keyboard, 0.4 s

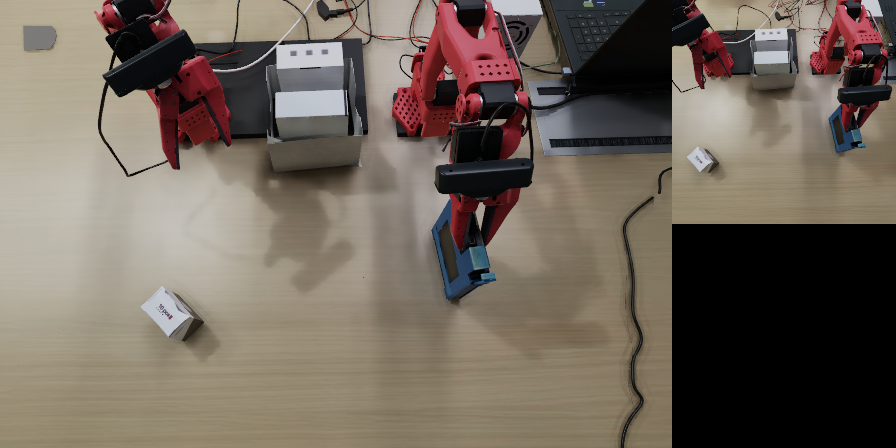R -148 434 264, 38 75 -53, 81 0 58, 58. L 153 466 155, 4 78 -62, 100 0 8, 21. Camera 605, -1 94 35, 100 1 0

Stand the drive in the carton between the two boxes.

R> a1 e1 L> a1 f1 w1 x21
